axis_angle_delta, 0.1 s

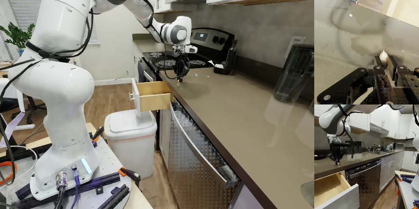R 670 132 18, 0 0 -100, 12 99 0, 16. Camera -23 -494 352, 55 68 -49, 78 -63 0

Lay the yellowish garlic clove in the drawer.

position: -0.1 0.0 0.9; rotation: -0.62 0.79 0.00 0.3; gripper: 0.0
